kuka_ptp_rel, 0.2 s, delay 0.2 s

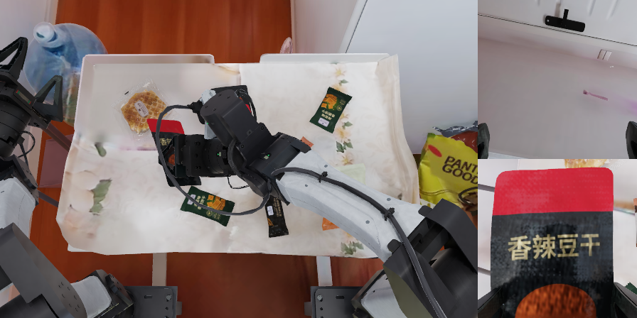R joints 45 91 56 -11 -23 46, 249 110 128, 17 73 -66, 22 -68 -70, 70. L joints 36 82 35 41 53 -96, 378 336 226, 95 -29 -7, 12 17 98, 97. Camera 1 1 864, 32 1 -95, 0 -100 -1

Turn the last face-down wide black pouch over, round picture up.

R: PTP_REL {A1 4.27, A2 3.79, A3 4.89, A4 -3.78, A5 5.73, A6 -3.07}
R: GRIP(64.6)
L: PTP_REL {A1 1.06, A2 1.80, A3 0.02, A4 0.14, A5 -0.08, A6 -0.14}
L: GRIP(97.7)
